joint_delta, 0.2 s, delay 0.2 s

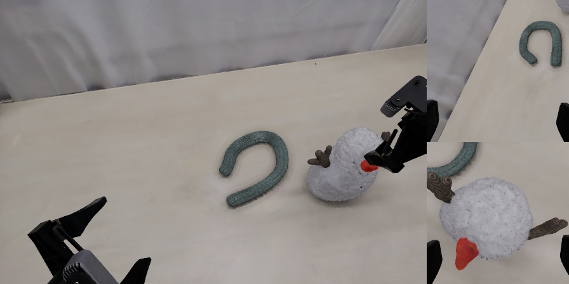R joints -22 80 -59 20 58 -63, 308 -360 221, 39 14 -91, 51 -85 9, 99. L joints -93 42 -35 62 62 -31, 170 129 313, 77 -46 -44, -62 -40 -67, 99. Camera 25 24 746, 53 -8 -84, -15 -99 0

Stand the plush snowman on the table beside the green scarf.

R479467491520526480501 L500500500500500500501
